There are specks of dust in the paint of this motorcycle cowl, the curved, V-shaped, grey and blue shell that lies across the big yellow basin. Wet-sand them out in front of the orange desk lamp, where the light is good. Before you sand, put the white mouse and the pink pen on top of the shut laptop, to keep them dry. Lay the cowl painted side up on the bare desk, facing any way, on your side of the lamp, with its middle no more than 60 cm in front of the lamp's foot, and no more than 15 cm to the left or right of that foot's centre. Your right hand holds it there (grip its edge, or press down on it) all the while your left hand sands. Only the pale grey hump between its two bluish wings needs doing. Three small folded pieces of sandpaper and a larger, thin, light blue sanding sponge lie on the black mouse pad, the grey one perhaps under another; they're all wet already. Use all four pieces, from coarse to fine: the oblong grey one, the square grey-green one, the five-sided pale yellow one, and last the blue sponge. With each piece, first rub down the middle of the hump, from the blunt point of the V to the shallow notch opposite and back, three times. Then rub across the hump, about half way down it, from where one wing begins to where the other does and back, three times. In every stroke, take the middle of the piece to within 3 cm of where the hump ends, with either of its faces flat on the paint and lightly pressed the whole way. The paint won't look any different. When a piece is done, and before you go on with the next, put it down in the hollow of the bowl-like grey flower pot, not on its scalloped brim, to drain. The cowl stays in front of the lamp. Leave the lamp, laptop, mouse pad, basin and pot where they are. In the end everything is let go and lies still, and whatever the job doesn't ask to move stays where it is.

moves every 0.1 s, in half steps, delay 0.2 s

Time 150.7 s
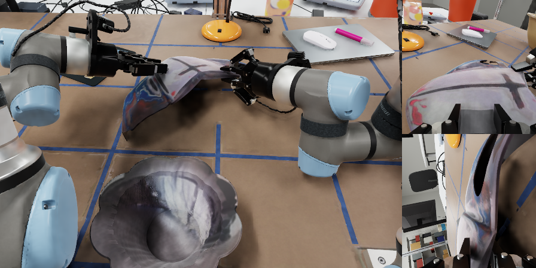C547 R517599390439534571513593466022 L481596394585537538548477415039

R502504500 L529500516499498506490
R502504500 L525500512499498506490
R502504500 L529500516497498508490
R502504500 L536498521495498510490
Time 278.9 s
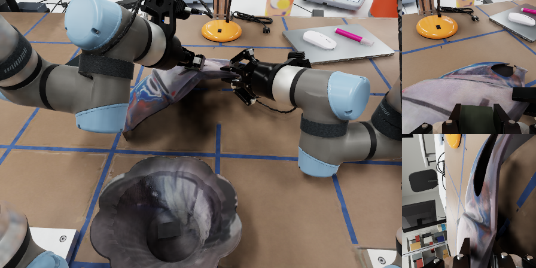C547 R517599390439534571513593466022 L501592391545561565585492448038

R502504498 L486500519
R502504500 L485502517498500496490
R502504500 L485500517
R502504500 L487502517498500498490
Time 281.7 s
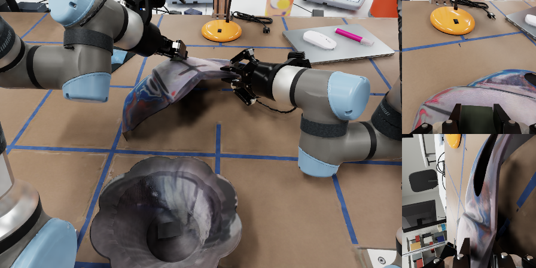C547 R517599390439534571513593466022 L490596406550565558584479450038

R502504498 L484506521494498497490
R502504498 L482508524494498495490
R502504498 L480508526492498495490
R502504500 L484506521494500495490
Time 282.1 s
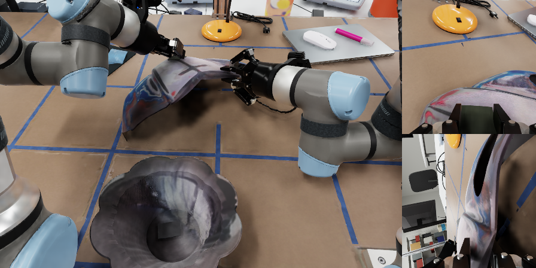C547 R517599390439534571513593466022 L488597408551566556584477451038

R502504500 L482508524491500493490
R502504500 L482510524489500493490
R502504498 L486508519491500493490
R502504498 L484508521489498493490
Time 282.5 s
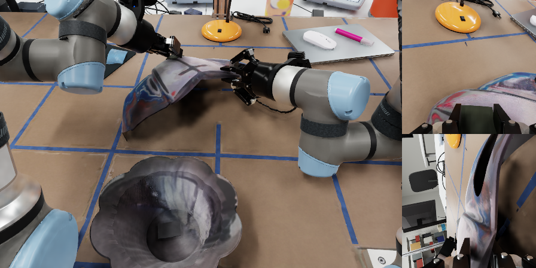C547 R517599390439534571513593466022 L487598411553566554583473452038

R502504498 L484510521487498491490
R502504498 L485508517489498493490
R502504498 L485508517489500493490
R502504500 L485508517487500491490
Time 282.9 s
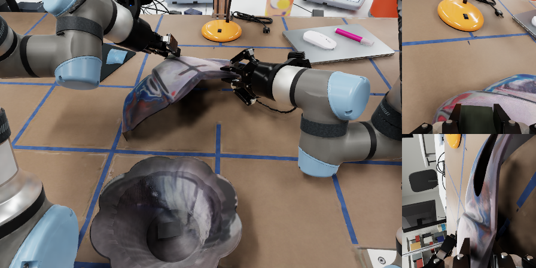C547 R517599390439534571513593466022 L485599413555567551582468453038

R502504500 L487508515489500493490
R502504500 L487508517489500493490
R502504498 L487508517489498493490
R502504498 L487508517489498493490
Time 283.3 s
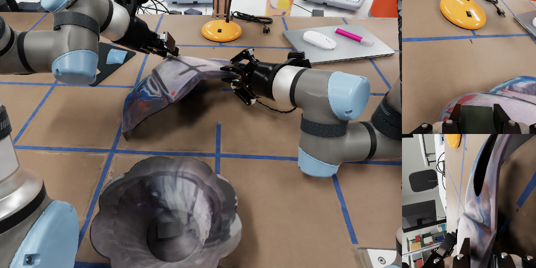C547 R517599390439534571513593466022 L484600415557567547581463455038

R502504498 L489506513492498495490
R502504498 L489506513492500495490
R502504500 L489506511494500495490
R502504500 L491506511494500495490
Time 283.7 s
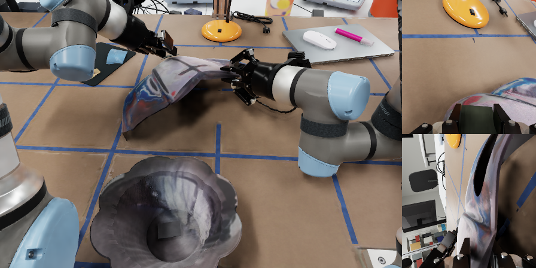C547 R517599390439534571513593466022 L483601416559568545580459457038

R502504498 L491506511494500495490
R502504498 L491506511494500497490
R502504498 L493506509
R502504500 L493504509496500498490
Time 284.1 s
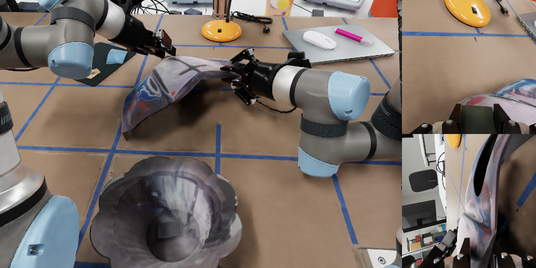C547 R517599390439534571513593466022 L482602417560568542579456458038

R502504500 L493504509496498498490
R502504500 L493504509
R502504498 L493504509496498496490
R502504498 L493504509
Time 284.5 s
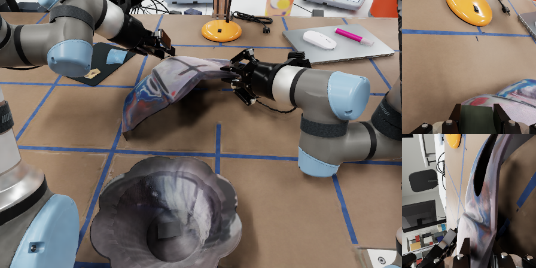C547 R517599390439534571513593466022 L482602418561568541579454459038

R502504498 L493504509
R502504498 L493504509496500496490
R502504500 L495504506
R502504500 L495504506
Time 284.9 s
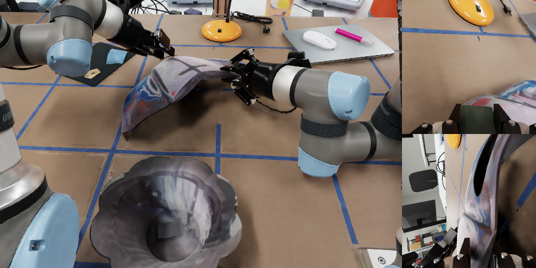C547 R517599390439534571513593466022 L481603419562568540578452460038

R502504498 L495504506
R502504498 L493504507498500498490
R502504498 L493506507496500496490
R502504498 L493504507
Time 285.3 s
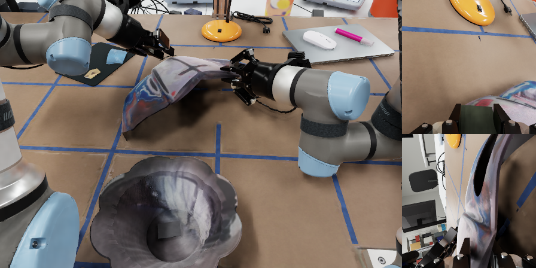C547 R517599390439534571513593466022 L481603419562568539578451461038

R502504498 L494504504
R502504500 L494502504
R502504500 L496502502
R502504500 L496500502
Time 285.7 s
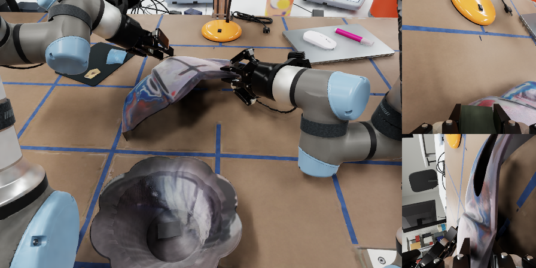C547 R517599390439534571513593466022 L480604420563567538577449461038

R502504498 L496500502
R502504498 L496500502
R502504498 L496500502
R502504498 L496500502
R502504498 L496500502
R502504500 L496500502
R502504500 L496500502
R502504500 L496500502
R502504498 L489484507502498502490
R502504498 L483466513504496502490
R502504498 L479456486510486505490
R502504498 L477446460521476508490
R502504500 L474442410531460513490
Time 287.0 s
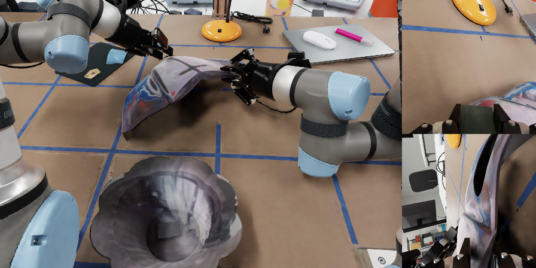C547 R517599390439534571513593466022 L480603420563567538577449462038

R502504500 L473440368542448517490
R502504498 L476444354546444518490
R502504498 L476446352546446516490
R502504498 L484470381537456513490
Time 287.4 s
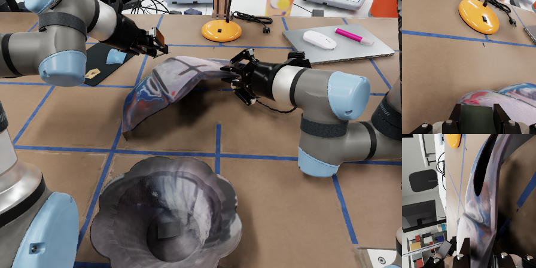C547 R517599390439534571513593466022 L477597411553566554585457468038

R502504498 L492492408527468508490
R502504500 L499508442516480505490
R502504500 L505520463510488503490
R502504500 L504516482506494501490
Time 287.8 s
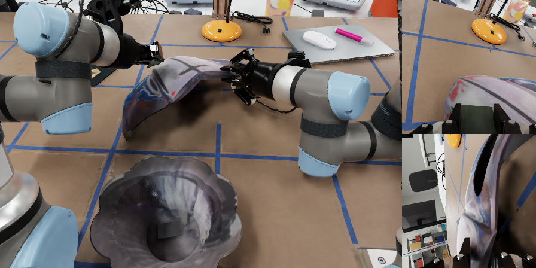C547 R517599390439534571513593466022 L475594395536558573592467480038

R502504498 L503512490
R502504498 L502506496
R502504498
R502504498
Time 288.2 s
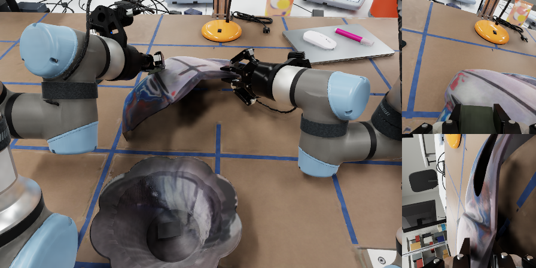C547 R517599390439534571513593466022 L476596393534556575593468482038

R502504498
R502504500
R502504500
R502504500
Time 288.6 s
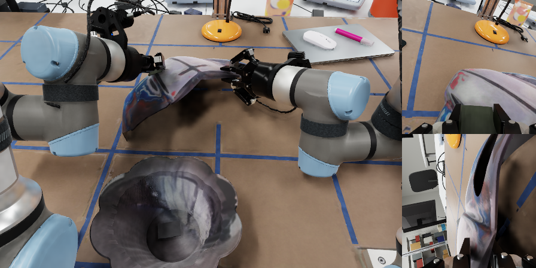C547 R517599390439534571513593466022 L476596393534556576593468482038

R502504498 L500500500
R502504498 L500502500
R502504498
R502504498 L502504500
R502504500 L502504500
R502504500 L502504500
R502504500
R502504498 L502504500
R502504498
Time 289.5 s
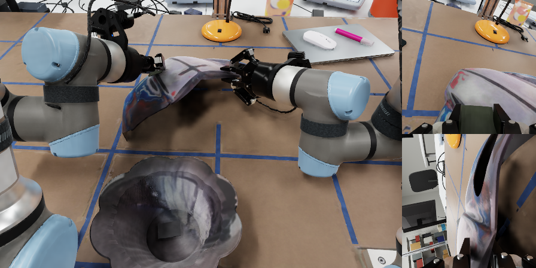C547 R517599390439534571513593466022 L476597393534556576593468482038

R502504498
R502504498 L502504500
R502504498
R502504500
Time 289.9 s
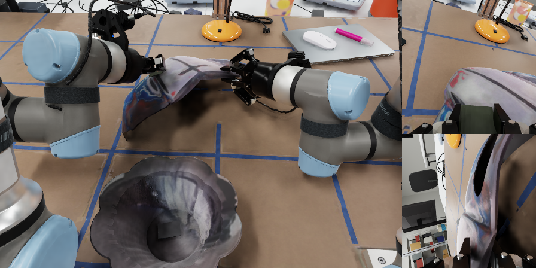C547 R517599390439534571513593466022 L476597393534556576593468482038

R502504500 L500502502
R502504500 L500502502
R502504498 L500504500
R502504498 L502504500
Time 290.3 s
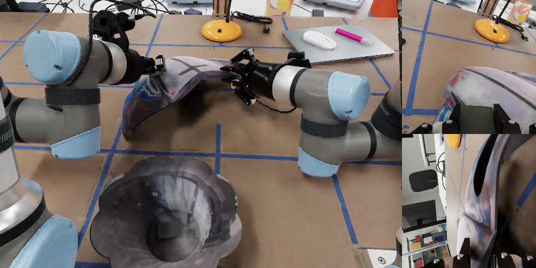C547 R517599390439534571513593466022 L476597393534556576593468482038

R502504498 L500500500
R502504498
R502504498
R502504500
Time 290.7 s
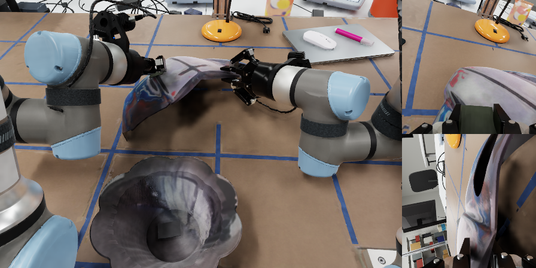C547 R517599390439534571513593466022 L476598393534556576593469482038

R502504500 L502498502
R502504500 L506498503
R502504498 L510496505
R502504498 L512496505
R502504498 L515494507500500502490
R502504498 L517494507
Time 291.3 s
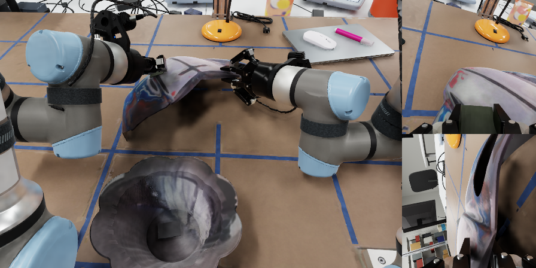C547 R517599390439534571513593466022 L477598393534556576593469482038

R502504498 L519494506
R502504500 L521492506
R502504500 L521492506500502502490
R502504498 L519494506
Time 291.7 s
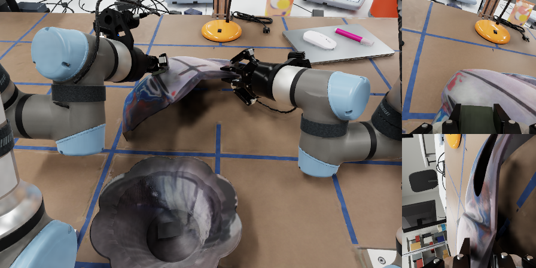C547 R517599390439534571513593466022 L478597394533556576594469482038

R500504498 L517494507
R500504498 L517494507498500504490
R500504498 L517494507
R502504498 L517496509
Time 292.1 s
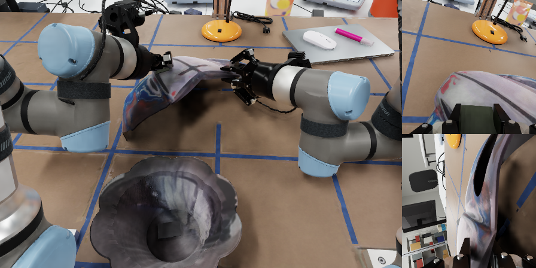C547 R517599390439534571513593466022 L480596395533556576594470482038

R502504498 L517496509498498504490
R502504498 L517496509
R502504498 L515496509
R500504498 L517496509498500504490
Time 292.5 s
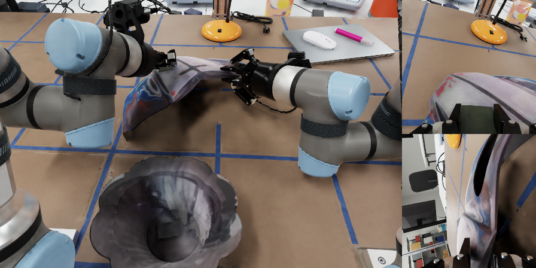C547 R517599390439534571513593466022 L482596396532557576594471482038

R500504498 L517496509496500504490
R500504498 L515496509496500504490
R502504498 L515496509496500504490
R502504500 L515496509497500506490
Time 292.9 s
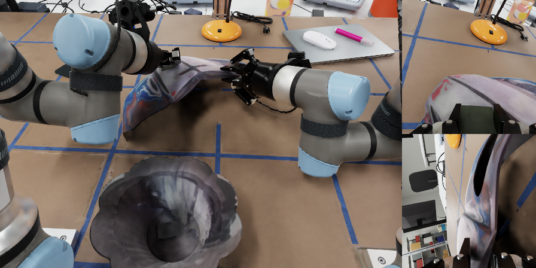C547 R517599390439534571513593466022 L484596398530558575595473483038

R502504500 L517494509495500506490
R502504498 L517494509495498506490
R500504498 L517494511495498508490
R500504498 L519494510493498509490
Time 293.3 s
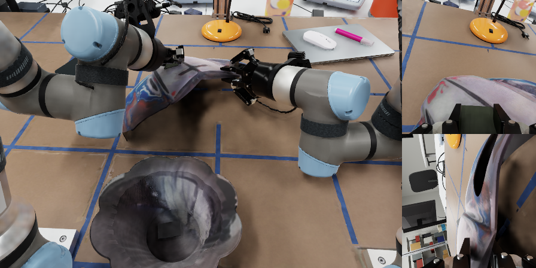C547 R517599390439534571513593466022 L486595399529560574595475484038

R500504498 L519496510493498511490
R502504498 L519496510491498513490
R502504498 L519496510491498513490
R502504498 L517496511489498515490
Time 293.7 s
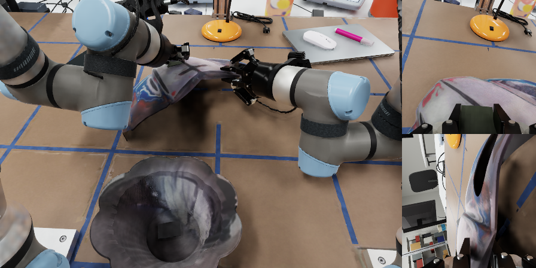C547 R517599390439534571513593466022 L488595400526563573596478485038

R502504498 L517496511489498515490
R502504498 L517498511489498515490
R500504498 L517498511489498515490
R500504498 L517498511489498515490
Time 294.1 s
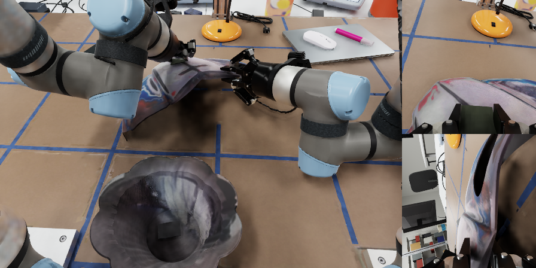C547 R517599390439534571513593466022 L490595402521568570598483487038

R500504498 L517500509489498515490
R502504498 L517500509489498515490
R502504500 L517500509489498515490
R502504498 L517502509489498515490
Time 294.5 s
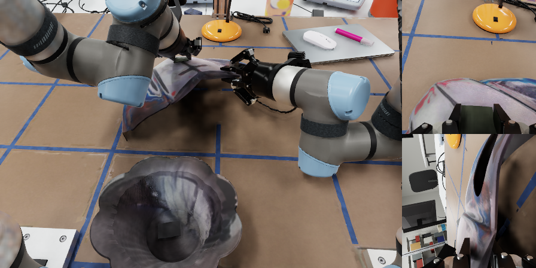C547 R517599390439534571513593466022 L492595403516572567599489488038

R502504498 L517504511487498515490
R502504498 L517504511487498515490
R500504498 L519506512487498517490
R500504498 L519506514487498517490
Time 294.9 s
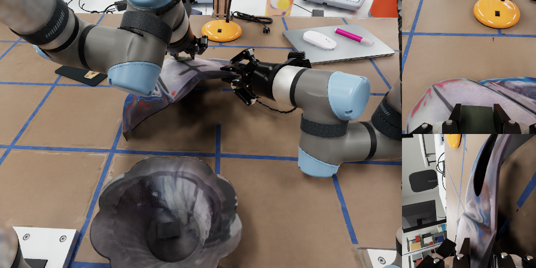C547 R517599390439534571513593466022 L494595404511576564599494490038

R500504498 L521508516487496517490
R502504498 L521508516487496517490
R502504498 L517506513491498513490
R502504498 L517508513491498511490
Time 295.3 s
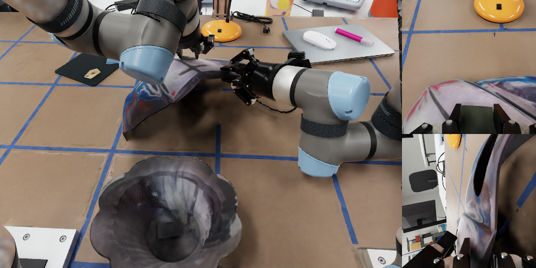C547 R517599390439534571513593466022 L496596406505580560600501491038

R502504498 L517508511491498511490
R500504498 L517510511491498511490
R500504498 L517510511491498509490
R500504498 L515510509493498509490
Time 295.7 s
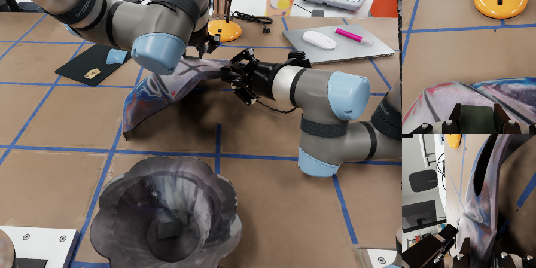C547 R517599390439534571513593466022 L499597408500582557599506492038

R502504498 L515510509493498509490
R502504500 L513510507493498509490
R502504498 L510508505495498506490
R502504498 L508508505495500506490
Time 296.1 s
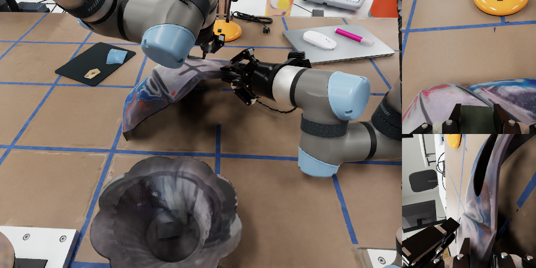C547 R517599390439534571513593466022 L501598409496584555599509492038

R500504498 L508508503494500504490
R500504498 L508508503494500504490
R500504498 L506506503
R502504498 L506506503
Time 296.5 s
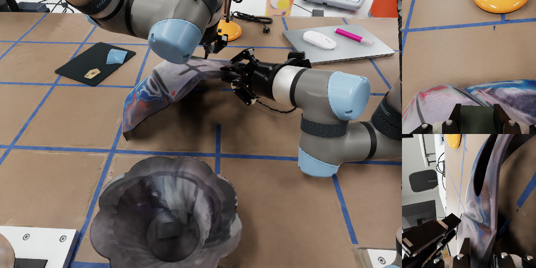C547 R517599390439534571513593466022 L502599410494585553599512493038

R502504498 L506506501496498504490
R502504498 L506506501
R502504498 L506506501
R500504498 L506506501496500502490
